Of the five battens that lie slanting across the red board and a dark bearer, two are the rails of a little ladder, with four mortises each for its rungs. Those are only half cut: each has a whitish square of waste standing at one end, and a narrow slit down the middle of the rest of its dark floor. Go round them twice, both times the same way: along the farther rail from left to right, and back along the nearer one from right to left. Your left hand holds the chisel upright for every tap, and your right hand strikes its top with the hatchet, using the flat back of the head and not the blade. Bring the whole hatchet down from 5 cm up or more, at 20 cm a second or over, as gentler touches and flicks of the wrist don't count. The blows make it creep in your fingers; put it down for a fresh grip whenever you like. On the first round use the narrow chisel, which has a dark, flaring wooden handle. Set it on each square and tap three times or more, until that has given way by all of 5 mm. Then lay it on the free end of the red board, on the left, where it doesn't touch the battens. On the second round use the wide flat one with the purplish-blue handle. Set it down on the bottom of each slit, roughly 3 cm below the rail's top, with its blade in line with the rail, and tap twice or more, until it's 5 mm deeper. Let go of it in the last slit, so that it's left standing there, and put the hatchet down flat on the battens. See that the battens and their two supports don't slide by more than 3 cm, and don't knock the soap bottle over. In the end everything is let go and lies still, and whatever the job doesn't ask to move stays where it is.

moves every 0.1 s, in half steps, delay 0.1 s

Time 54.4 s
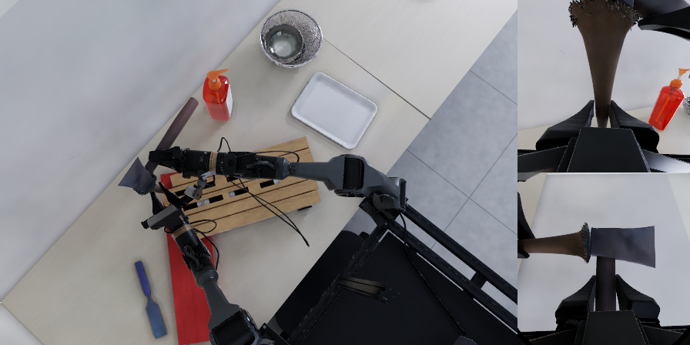C579 R435742306400502509498400500033 L430775294446507584584499554026

R534352504495500542490
R537352502495500542490 L491500494502496496490
R537352502495500542490 L488500493503494493490
R539352500496498544490 L488500493503496493490
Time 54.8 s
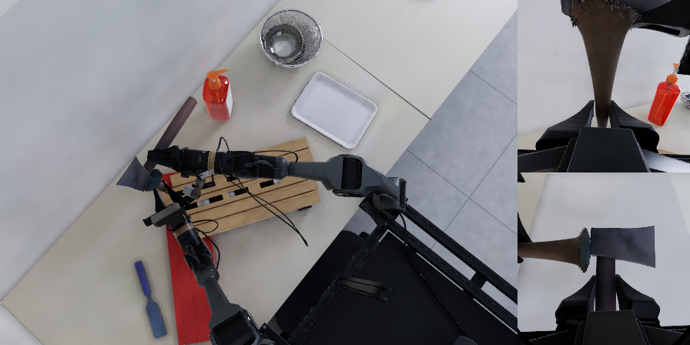C579 R434742306400503509497400500033 L431775295448507585585503552026

R539352500496498544490 L491498494504496495490
R536360500495498542490 L491498494504496495490
R534372501498500540490 L491498494504496495490
R530394502501500533490 L492498496502496496490
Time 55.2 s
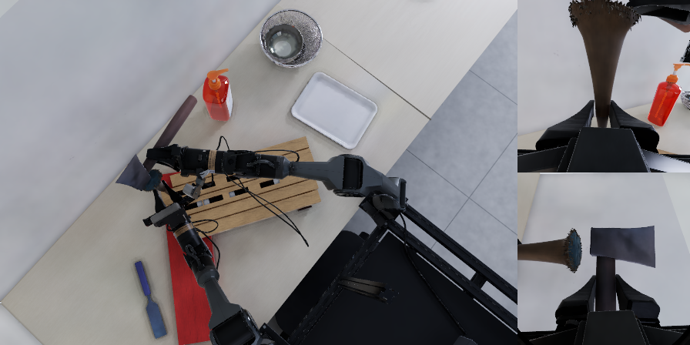C579 R435735306400498509502400502033 L431775295447507585585503553026

R521430503501500523490 L495498496
R507472503501500512490 L496498498
R494510502
R488530501500500493490
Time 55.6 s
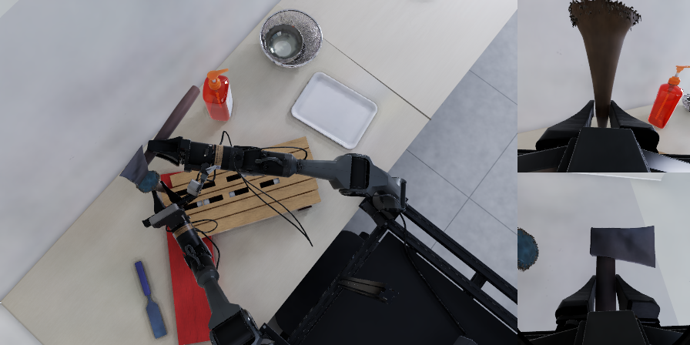C579 R439719306402482509519402502033 L430775294446507584584500554026

R487534499500500493490
R488530501500500493490
R492522498
R496512498
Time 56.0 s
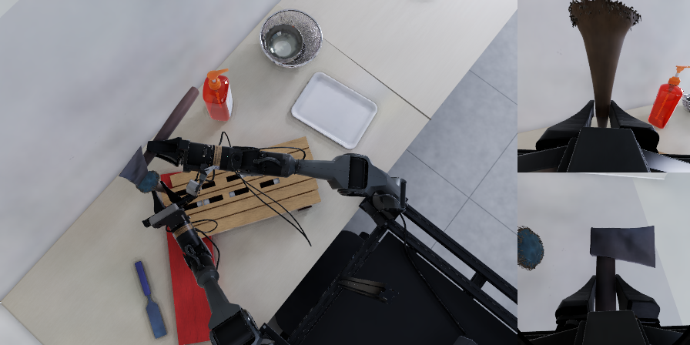C579 R438722306402484509516401502033 L430775294446507584584500554026

hold
R503492498
R503490498
R503490498
